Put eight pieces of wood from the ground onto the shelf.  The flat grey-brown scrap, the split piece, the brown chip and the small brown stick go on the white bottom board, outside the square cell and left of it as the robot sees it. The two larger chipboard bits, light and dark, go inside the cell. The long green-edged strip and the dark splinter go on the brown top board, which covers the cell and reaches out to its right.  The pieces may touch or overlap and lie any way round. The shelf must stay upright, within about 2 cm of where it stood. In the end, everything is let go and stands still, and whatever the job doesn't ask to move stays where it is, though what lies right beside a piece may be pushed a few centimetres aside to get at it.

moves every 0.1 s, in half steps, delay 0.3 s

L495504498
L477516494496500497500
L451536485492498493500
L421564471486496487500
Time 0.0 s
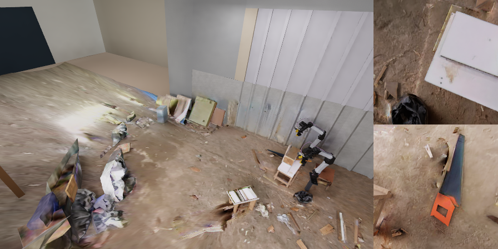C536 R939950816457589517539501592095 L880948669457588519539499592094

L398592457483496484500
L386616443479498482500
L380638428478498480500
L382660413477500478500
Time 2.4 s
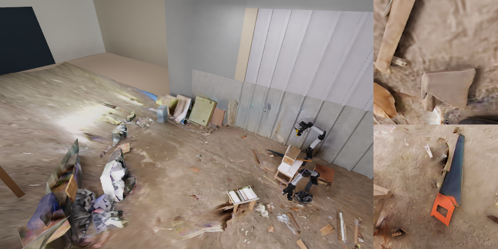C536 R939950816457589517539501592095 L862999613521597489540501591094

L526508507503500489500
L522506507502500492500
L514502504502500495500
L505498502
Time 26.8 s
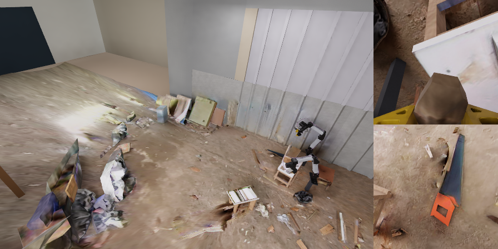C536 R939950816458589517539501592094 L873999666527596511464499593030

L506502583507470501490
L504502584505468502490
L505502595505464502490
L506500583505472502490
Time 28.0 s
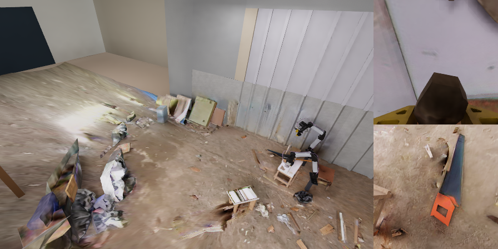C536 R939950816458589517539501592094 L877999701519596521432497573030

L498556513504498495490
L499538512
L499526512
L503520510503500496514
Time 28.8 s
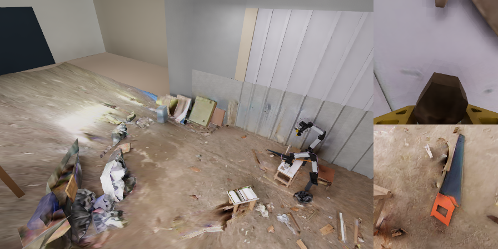C536 R939950816458589517539501592094 L876999704516596523428496569036

L503504505
L502490504
L501482502
L498464496
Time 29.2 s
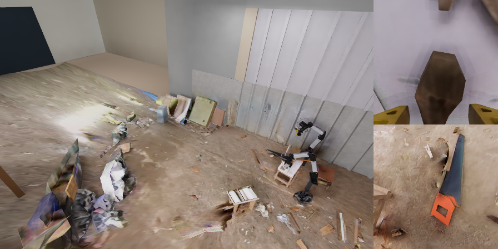C536 R939950816458589517539501592094 L877999705519595523428497569042

L497446495
L489424479498492501500
L481412460497486504500
L473402437495476503500
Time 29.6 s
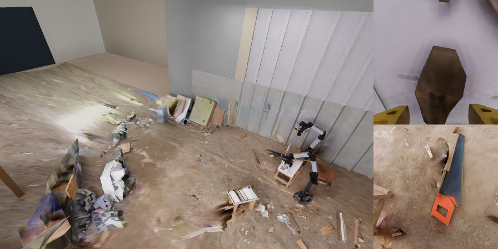C536 R939950816458589517539501592094 L877999705519595523428498569042

L466396418493470504500
L470408423491472505500
L483424434490478503500
L499448455491488500500
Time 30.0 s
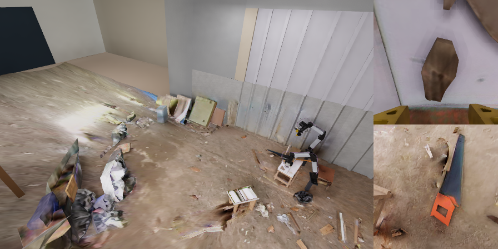C536 R939950816458589517539501592094 L873999701518595524423498564042

L504462473494494501500
L504468482495498503500
L501470486496500505500
L498470488497500506500
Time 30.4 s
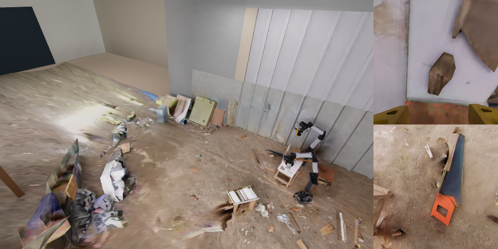C536 R939950816458589517539501592094 L870999693516596524416500554042

L498472488497500506500
L497474490497500506500
L500482491
L499490494
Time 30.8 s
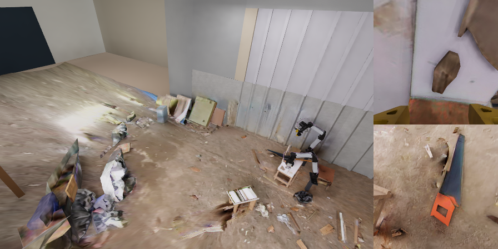C536 R939950816458589517539501592094 L870998692516596524416501554042

hold
hold
hold
L498502501
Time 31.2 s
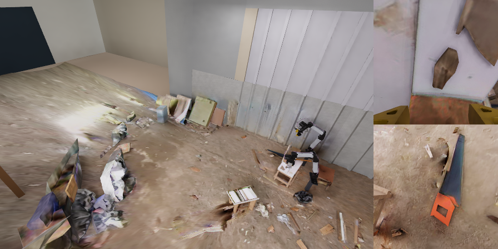C536 R939950816458589517539501592094 L870994691514596522416500554042

hold
L498502501
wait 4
L488512495500496500500
L457540471496482502500
L415582434492464502500
L377634387488442502500
L357682336481424503500
L394640377485444506500
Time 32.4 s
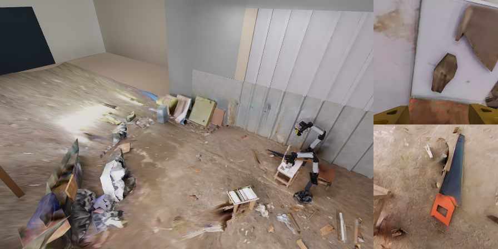C536 R939950816458589517539501592094 L868996689512597523414499551042

L403652350482438509500
L416670320479428511500
L439642358484442508500
L463674314480430504500
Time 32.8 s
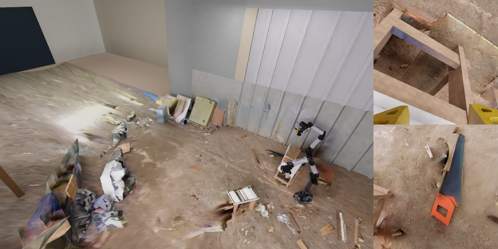C536 R939950816458589517539501592094 L851999665508598519402505518042

L490680302478426505500
L512700288476420506500
L521652347481440503500
L531630366481446503500
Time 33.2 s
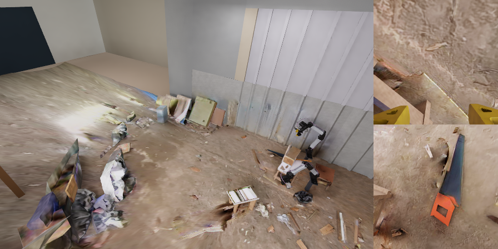C536 R939950816458589517539501592094 L844999638501599512402504483042

L524600399480458506500
L518586427485466506500
L521566455489478501500
L514540479493488499500
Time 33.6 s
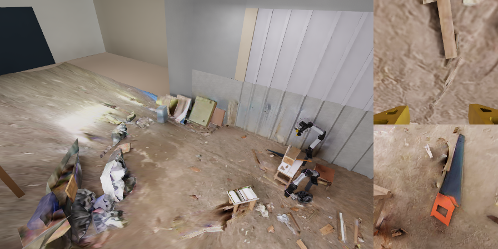C536 R939950816458589517539501592094 L850999611499600504413502450042

L503520496496496500500
L501518506
L505518509
L505518509
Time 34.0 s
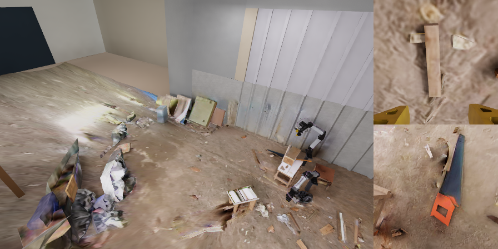C536 R939950816458589517539501592094 L852999603497600499420497440042

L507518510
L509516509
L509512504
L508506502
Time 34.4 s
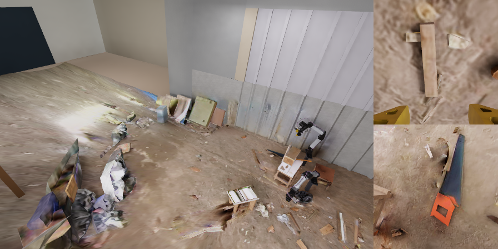C536 R939950816458589517539501592094 L852999603497600498420496440042

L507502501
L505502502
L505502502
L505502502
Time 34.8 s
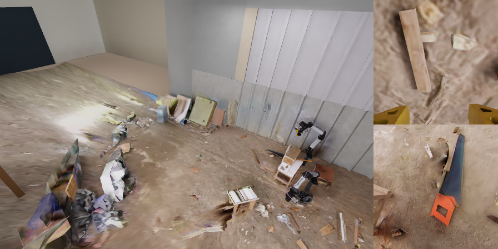C536 R939950816458589517539501592094 L852999603497600498420497440042

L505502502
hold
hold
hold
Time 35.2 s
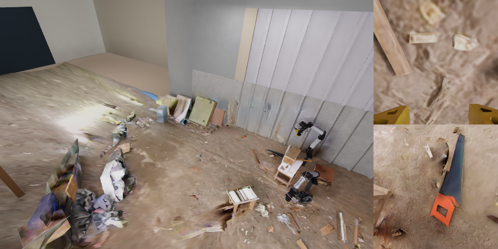C536 R939950816458589517539501592094 L852999604498600498420497440042

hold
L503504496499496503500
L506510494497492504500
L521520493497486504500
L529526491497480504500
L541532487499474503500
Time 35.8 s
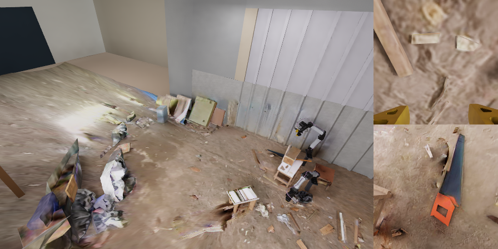C536 R939950816458589517539501592094 L853999604498600498420497440042

L543536482498470505500
L543538482498470505500
L543540486498470505500
L530540489498474505500
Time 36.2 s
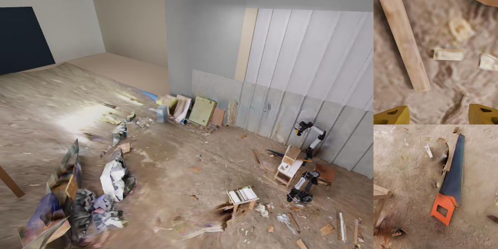C536 R939950816458589517539501592094 L860999604499600499426498433042

L521538489497480506500
L505534488497486506500
L499530489497490506500
L496522493499494503500
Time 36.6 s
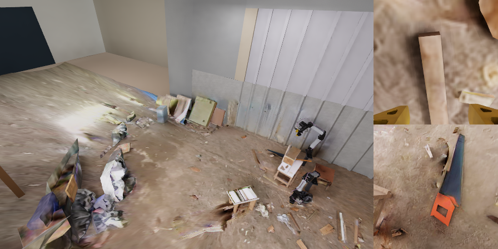C536 R939950816458589517539501592094 L868999604499600499436499423042

L497516495
L494508492499498503494
L494508494501498502494
L494508494
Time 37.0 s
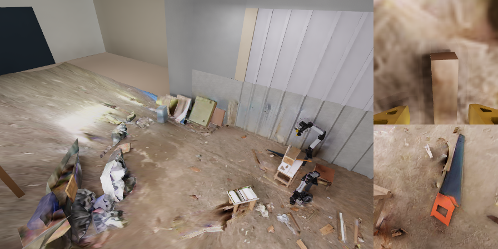C536 R939950816458589517539501592094 L870999604499600498439498420042

L494508492
L494508492
L494508492
L494508492
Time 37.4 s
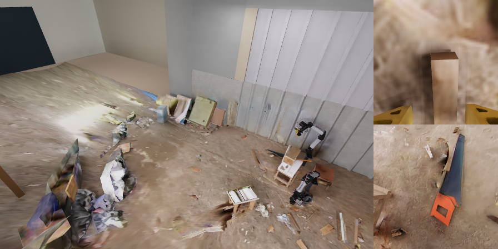C536 R939950816458589517539501592094 L870999604500600499440499420037

L494506494
L494506494
L494506494
L494506494
